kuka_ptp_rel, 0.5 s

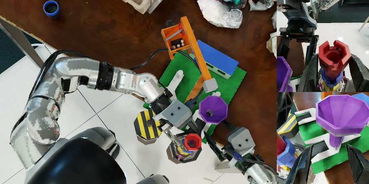R joints -45 -57 62 43 62 -26 68, 304 -128 84, 23 90 -37, 97 -25 -2, 48. L joints -56 33 -66 9 -48 -5 -40, 229 -101 131, -13 -96 -24, -99 14 -1, 40. Camera 82 -61 987, 18 16 -97, 66 -75 0

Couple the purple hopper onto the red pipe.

R: PTP_REL {A1 -0.08, A2 0.24, A3 -0.09, A4 0.46, A5 0.08, A6 -0.04, A7 0.32}
R: GRIP(47.9)
L: PTP_REL {A1 4.29, A2 -1.49, A3 -1.34, A4 1.65, A5 2.77, A6 -2.85, A7 4.86}
L: GRIP(0.0)
